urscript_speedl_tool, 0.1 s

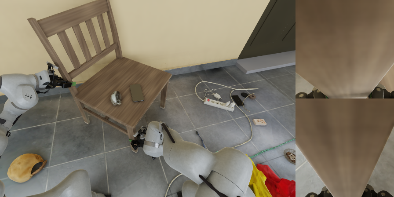R -87 952 464, -71 54 45, 54 1 84, 30. L -485 643 707, 49 56 67, 83 -6 -56, 56. Camera 1146, 2 75 66, 100 -2 0

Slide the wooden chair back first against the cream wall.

speedl(in_tool([0.009, -0.022, 0.015, -0.03, 0.02, 0.04]), a=5) # right
rq_move(255) # right
speedl(in_tool([-0.001, -0.016, -0.002, -0.02, 0.04, 0.05]), a=5) # left
rq_move(212) # left
